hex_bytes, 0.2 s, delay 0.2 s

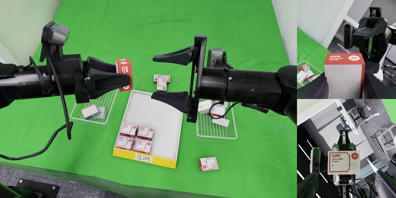R 19 306 233, -96 15 24, 1 86 -51, 68. L -50 304 240, 97 12 20, 23 -50 -83, 37. Camera 689, 0 85 52, 100 0 0

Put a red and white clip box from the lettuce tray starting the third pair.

8057FE849800800800476800800800800800800BBB
